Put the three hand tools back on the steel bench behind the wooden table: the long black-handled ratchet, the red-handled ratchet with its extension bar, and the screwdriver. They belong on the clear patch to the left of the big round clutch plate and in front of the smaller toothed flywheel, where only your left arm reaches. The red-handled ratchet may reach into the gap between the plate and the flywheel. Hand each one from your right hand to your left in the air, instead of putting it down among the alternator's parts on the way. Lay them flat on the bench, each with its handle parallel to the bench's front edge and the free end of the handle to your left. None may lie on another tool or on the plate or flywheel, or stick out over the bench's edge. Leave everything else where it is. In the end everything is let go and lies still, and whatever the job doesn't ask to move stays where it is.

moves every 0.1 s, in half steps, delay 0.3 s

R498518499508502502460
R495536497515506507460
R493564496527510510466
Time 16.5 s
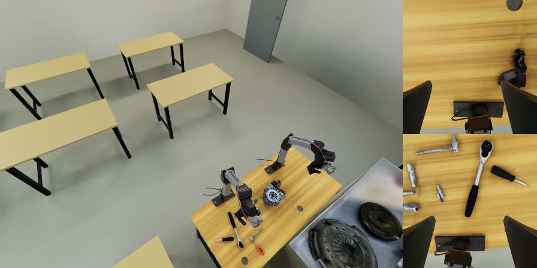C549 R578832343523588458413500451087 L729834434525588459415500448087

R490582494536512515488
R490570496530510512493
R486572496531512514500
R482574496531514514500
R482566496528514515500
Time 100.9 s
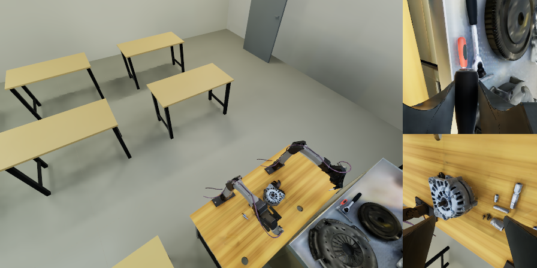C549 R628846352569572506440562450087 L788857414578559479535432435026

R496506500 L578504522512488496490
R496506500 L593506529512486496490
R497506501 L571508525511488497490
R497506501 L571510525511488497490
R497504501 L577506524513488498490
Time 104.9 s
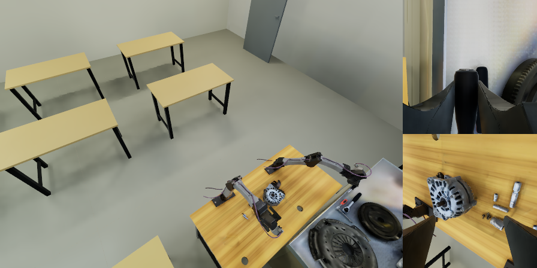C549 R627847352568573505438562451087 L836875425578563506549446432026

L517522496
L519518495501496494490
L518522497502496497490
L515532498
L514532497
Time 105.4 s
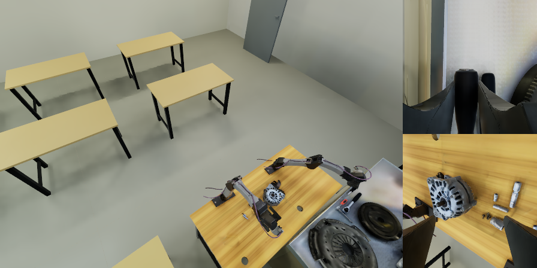C549 R627847352568573505438562451087 L839882424577563506549447432026

L513528498
L513522498502496497490
L513514498501496494490
L512516500
L505522503
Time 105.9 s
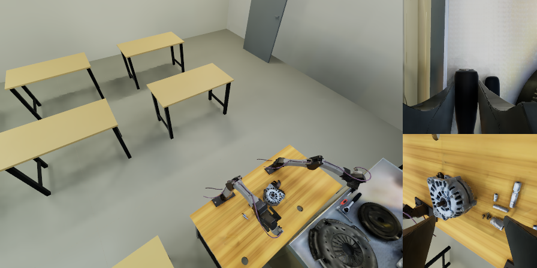C549 R627847352568573505438562451087 L840886423577564507550447431026

L502524504503496502490
L502524504503496502490
L502522504504496500490
L502524504504496500490
L502524504503496502490
L502522504503496502490
L502518504
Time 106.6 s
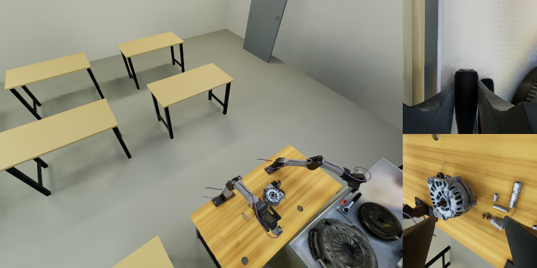C549 R627847352568573505438562451087 L842885423579562506548445432026

L503518502
L503518502
L503518502
L503518502
L503518502
L503518502
L503518502
L503518502
L503518502
L505520496
L504522490
L505520491
L508516495
L508510495
L508510495
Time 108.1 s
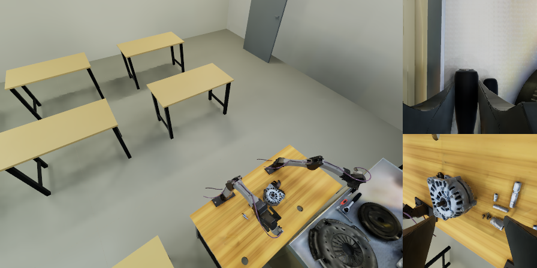C549 R627847352568573505438562451087 L841887423578563506549446432026

L508510495
L505510496
L505510496
L505512496
L505512496
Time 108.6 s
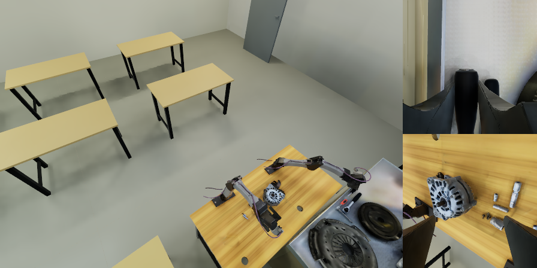C549 R627847352568573505438562451087 L841887423577563506549446432026

L505512496
L505512496
L505512496
L505510496
L503510495
L503510495
L503510495
L505510489
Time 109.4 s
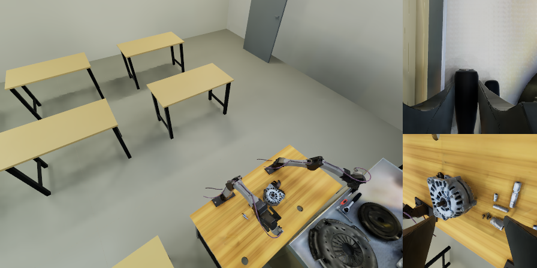C549 R627847352568573505438562451087 L842887423578562508550446432026

L503510483
L501512479
L498512480
L498512485
L497512489
L500512493
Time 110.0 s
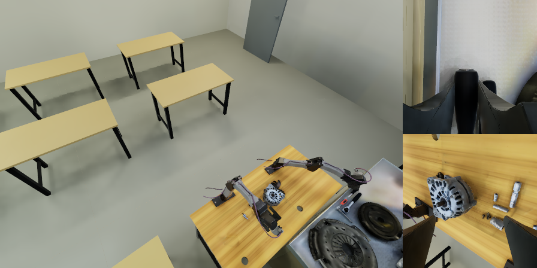C549 R627847352568573505438562451087 L842887421578562508550446432026

L499512494
L499512494
L499512494
L499512494
L499512494
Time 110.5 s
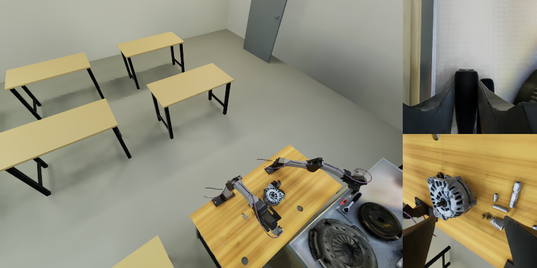C549 R627847352568573505438562451087 L842887420578562508550446432026

L499512494
L499512494
L499512494
L499512494
L499512494
L499512494502500501514
L499512494502500501513
L499512494502500501512
L497518498
L497518498
L497518498
L494506501499500502500
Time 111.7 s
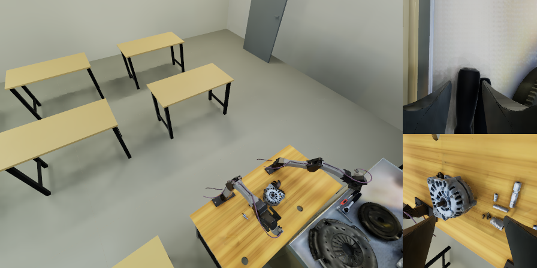C549 R627847352568573505438562451087 L843886420579561508549445432038

L491492506
L483470516494500499500
L474446524491500499500
L446420538489502498540
L429394543487502494540
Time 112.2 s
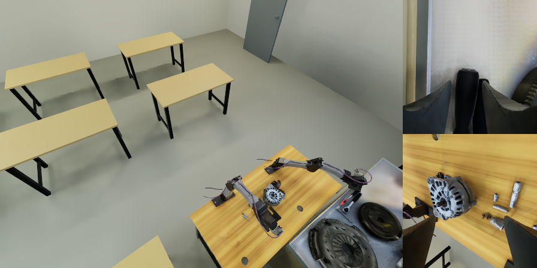C549 R627847352568573505438562451087 L843886420580560508549444433038

L420390550490502494533
L426400548491500492511
L427422542493500496506
L425440541
L425442541
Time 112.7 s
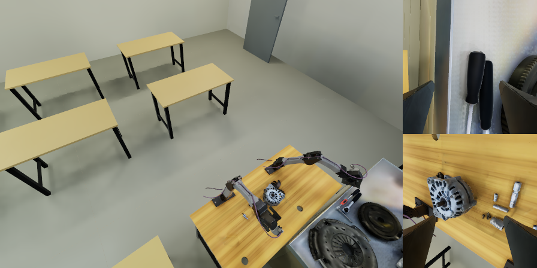C549 R627847352568573505438562451087 L831875426580560505548442434084

L429440539495502497500
L450444528494502494500
L457450525494502494500
L459462524
L458468523
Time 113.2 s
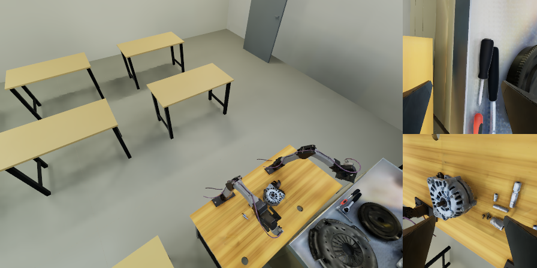C549 R627847352568573505438562451087 L817867433580560505548442435086

L464466520
L467468520
L471474517
L472478515
L473480517
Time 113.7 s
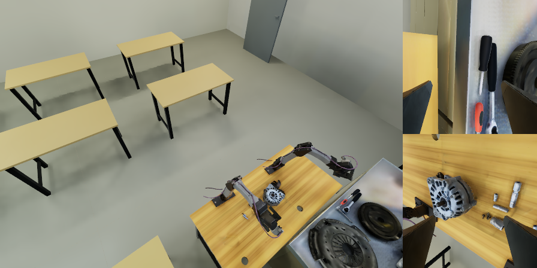C549 R627847352568573505438562451087 L811862436581559505547440435086

L472480515
L473478517
L477480514
L481482512
L485486509
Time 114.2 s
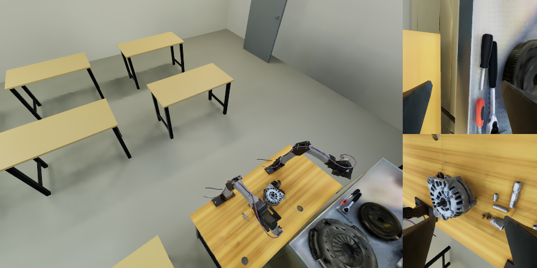C549 R627847352568573505438562451087 L808860437581559505547440435086

L485488509
L487488510
L487488510
L485488509
L485488509
L487488510
L487488510
L488488509
L487488510
L487486510
L488486509
L488486509
L488486509
L488486509
L488486509
L487486510
L489488510
L494492506
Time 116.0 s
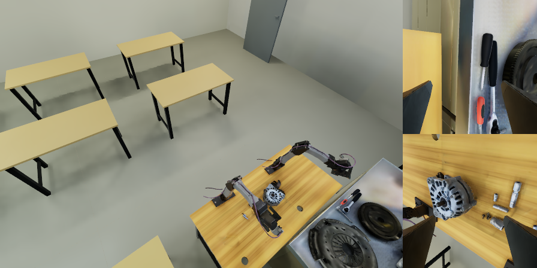C549 R627847352568573505438562451087 L807859438581559504547440435086

L495500504
L496502502
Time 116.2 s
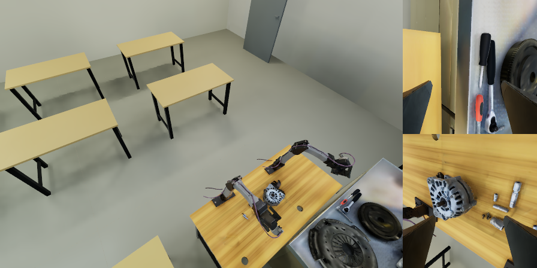C549 R627847352568573505438562451087 L806857439581558503546439436086

done
